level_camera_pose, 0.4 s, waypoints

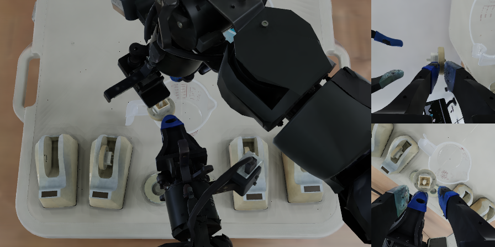R -45 521 209, -25 97 4, 79 17 59, 32. L -37 570 173, -23 23 95, -2 97 -25, 7. Camera 733, -3 96 29, 100 3 0
R489630302475597504579517559032 L491643293477523595498597475007

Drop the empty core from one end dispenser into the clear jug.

R489638299479597506583515553032 L492642294478523595497597476000
